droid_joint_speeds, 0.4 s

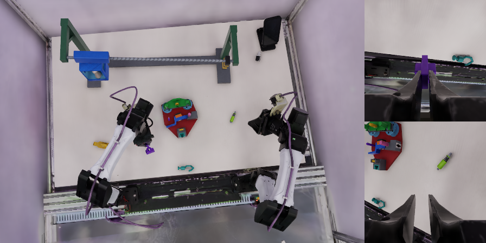R joints -25 60 50 -50 -44 -12, 240 -289 184, 62 49 -61, 18 -85 -49, 20. L joints -30 93 76 -73 4 -45, 205 141 137, -5 -6 -100, 25 -97 4, 8. Camera 40 21 1391, 19 -3 -98, -10 -99 1

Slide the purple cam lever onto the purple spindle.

[0.00, 0.00, 0.00, 0.00, 0.00, 0.00, 0.77, -0.09, 0.36, 0.44, 0.01, -0.11, 0.04, 1.00]
